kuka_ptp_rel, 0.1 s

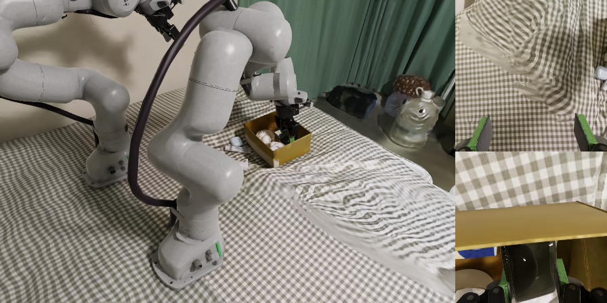R joints 11 26 5 -117 -24 140 49, 578 -133 69, 6 -22 -97, -25 -95 20, 46. L joints 4 -63 5 -160 2 127 11, 355 310 414, 51 1 -86, -4 -100 -4, 87. Camera -293 -703 808, 53 58 -63, 74 -68 -1

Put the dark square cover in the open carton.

R: GRIP(6.3)
